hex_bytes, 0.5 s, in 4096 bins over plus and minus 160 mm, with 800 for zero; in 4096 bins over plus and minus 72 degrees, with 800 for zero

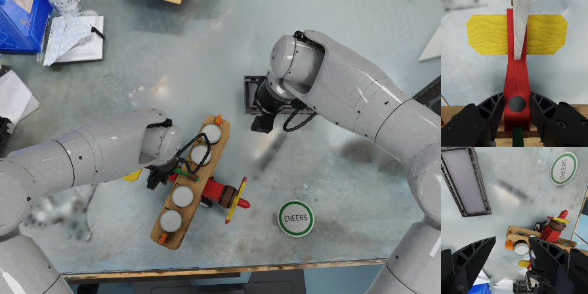R 80 789 374, -24 97 4, -13 1 -99, 63. L -137 927 270, -1 100 1, 39 0 92, 40. Camera 1026, 0 94 34, 100 0 0

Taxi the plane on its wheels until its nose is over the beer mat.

80080080080080080049C6DE788802805801762FFF
